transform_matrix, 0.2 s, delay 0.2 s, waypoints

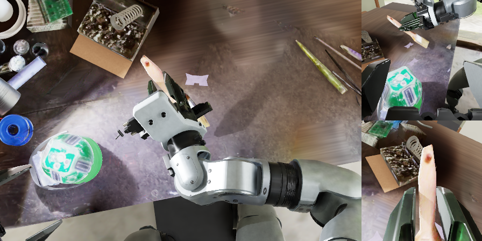R 300 6 120, 89 22 -41, 34 -91 25, 19. L 156 188 182, 36 -90 -23, -93 -37 1, 80. Camera 165 -24 859, 10 1 -100, -14 -99 -3
right matrix: 0.317 0.338 0.886 0.300 0.361 -0.907 0.217 0.006 0.877 0.251 -0.410 0.120; gripper: 0.019
left matrix: 0.096 -0.929 0.358 0.156 -0.210 -0.370 -0.905 0.188 0.973 0.011 -0.231 0.182; gripper: 0.080

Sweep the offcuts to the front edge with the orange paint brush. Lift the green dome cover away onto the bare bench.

right matrix: 0.146 0.645 0.750 0.328 0.453 -0.718 0.528 0.105 0.879 0.263 -0.397 0.114; gripper: 0.000
left matrix: 0.095 -0.933 0.348 0.156 -0.209 -0.361 -0.909 0.188 0.973 0.014 -0.229 0.182; gripper: 0.082
